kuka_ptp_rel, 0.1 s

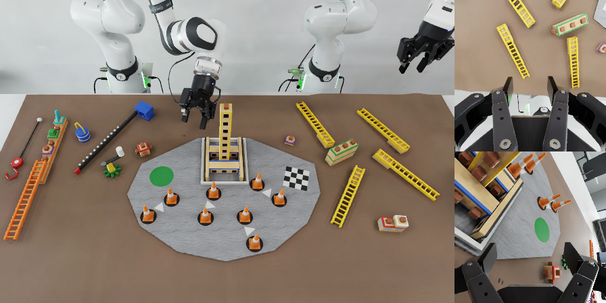R joints -12 -10 71 -151 -77 130 80, 369 -111 89, 82 -24 -51, 29 -60 74, 87. L joints 1 -36 8 -132 4 97 6, 353 504 316, 0 0 -100, 7 -100 0, 50. Camera 1055 -45 890, -59 4 -81, 3 100 3

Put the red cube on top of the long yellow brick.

R: PTP_REL {A1 0.71, A2 0.18, A3 -1.57, A4 0.25, A5 2.12, A6 -0.10, A7 -6.26}
R: GRIP(87.3)
L: GRIP(49.7)
